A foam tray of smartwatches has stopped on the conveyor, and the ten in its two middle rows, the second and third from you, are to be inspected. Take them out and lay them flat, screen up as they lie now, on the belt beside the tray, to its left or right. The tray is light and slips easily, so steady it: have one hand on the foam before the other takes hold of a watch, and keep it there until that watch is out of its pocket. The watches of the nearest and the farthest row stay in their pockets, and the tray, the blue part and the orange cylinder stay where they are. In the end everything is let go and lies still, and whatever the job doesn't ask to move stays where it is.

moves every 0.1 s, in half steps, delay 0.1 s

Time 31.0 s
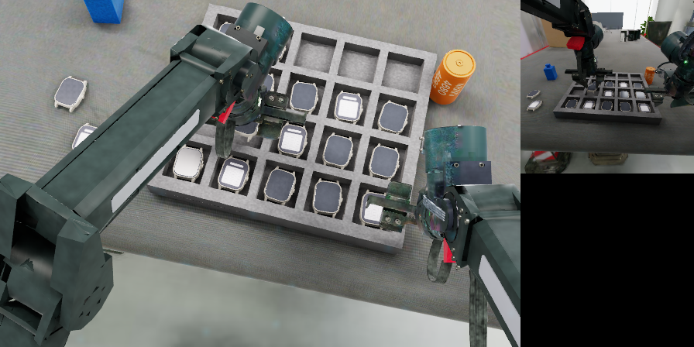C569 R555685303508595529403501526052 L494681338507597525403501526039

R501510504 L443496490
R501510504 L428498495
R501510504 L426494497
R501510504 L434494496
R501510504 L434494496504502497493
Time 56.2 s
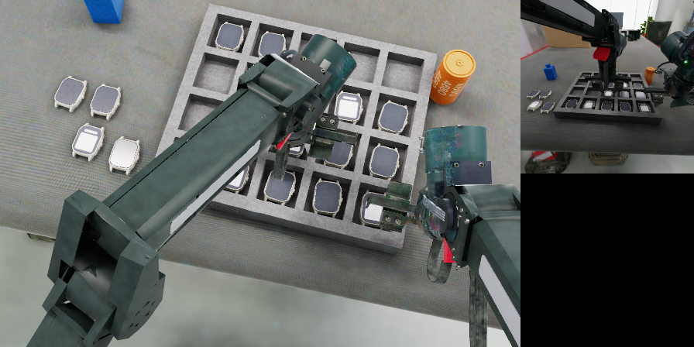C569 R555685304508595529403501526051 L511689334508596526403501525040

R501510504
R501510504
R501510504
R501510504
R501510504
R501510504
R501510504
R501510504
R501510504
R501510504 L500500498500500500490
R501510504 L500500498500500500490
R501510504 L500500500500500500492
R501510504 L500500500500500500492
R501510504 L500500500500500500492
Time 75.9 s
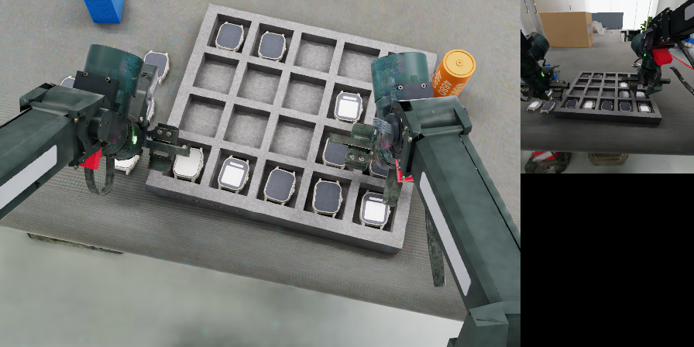C569 R544688325508597525403501525038 L458686329509595530403501525050

R500500500498498500492 L506506499
R500500500500498500493 L506506499
R500500500500500502493 L506506499
R500490500 L506506499
R498480500 L504506499
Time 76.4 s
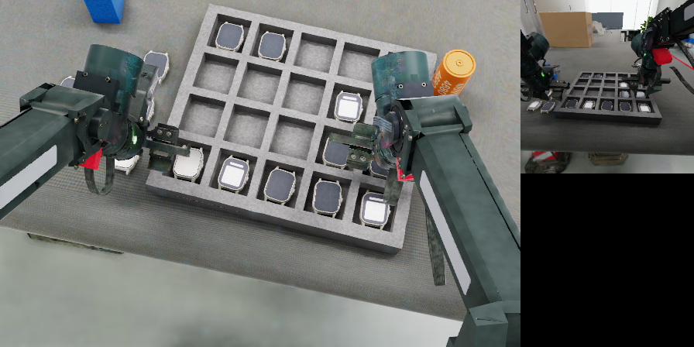C569 R544688325507597524403501525038 L458686329509595530403501525050

R498462500 L506506499
R498444502 L506506499
R506450497 L506506499
R514466487 L506506499
R533484472 L506506499
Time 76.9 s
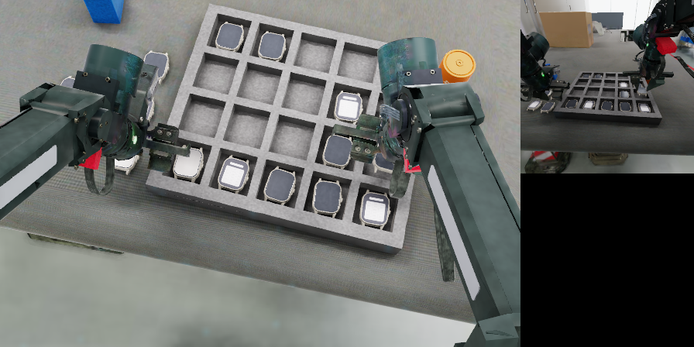C569 R545681324507597524403501525038 L458686329509595530403501525050

R552490460 L506506499
R544488474 L506506499
R542486476506498499490 L506506499
R545490467504496499490 L506506499
R555490457 L506506499
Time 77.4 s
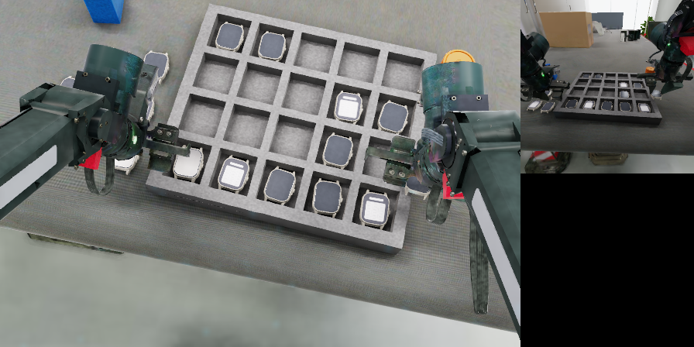C569 R556681314507597522403501525038 L458686329509595530403501525050

R542488476 L506506499
R538488477506498499490 L504506499
R541490468506496501490 L506506499
R555490457 L506506499
R544488476 L506506499
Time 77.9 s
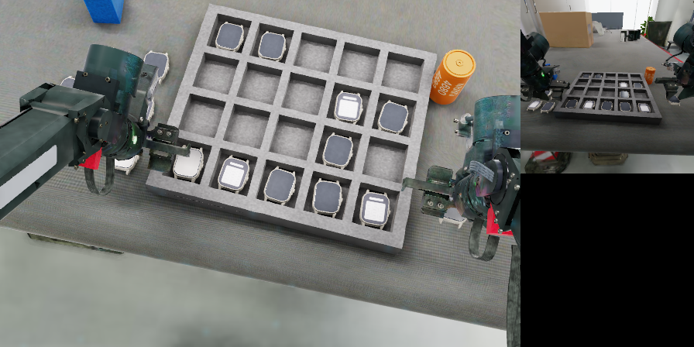C569 R568680304507597523403501525038 L458686329509595530403501525050

R536500477 L506506499
R537512471 L506506499
R534510475 L506506499
R525526491 L506506499
R508546501506498499490 L506506499
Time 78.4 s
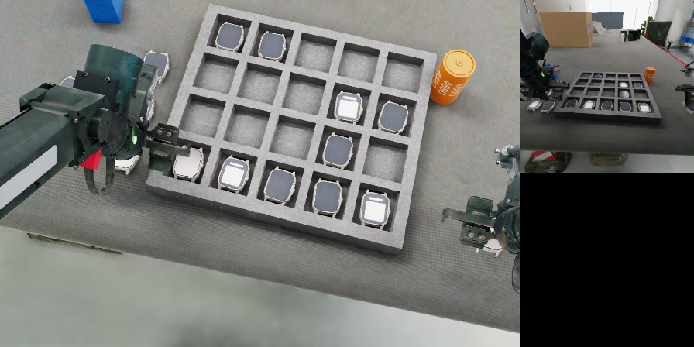C569 R577684297507597523403501526038 L458686329509595530403501525050

R502538502 L506506499
R501528504 L504506499
R502518510 L506506499
R499518506 L506506499
R498512502 L506506499
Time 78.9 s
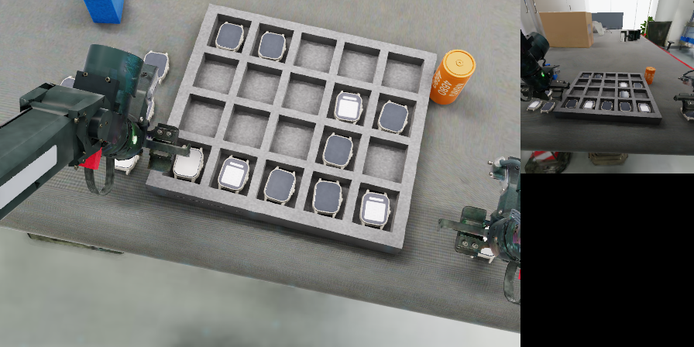C569 R578692297508597524403501525038 L458686329509595530403501525050

R499502504502498500514 L506506499
R499502504502498500514 L504506499
R499490504502498500510 L506506499
R498478502 L506506499
R498452502 L504506499
